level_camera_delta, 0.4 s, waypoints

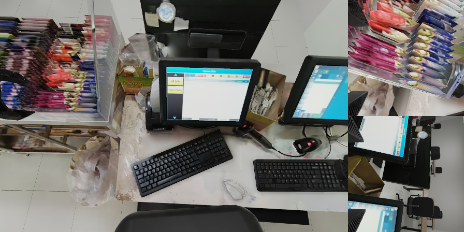R 467 504 91, -32 28 90, 94 1 33, 103. L -475 580 275, 31 92 24, 29 15 -95, 103. Camera 895, 0 94 35, 100 0 0

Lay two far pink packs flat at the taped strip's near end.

L520546562478537540500
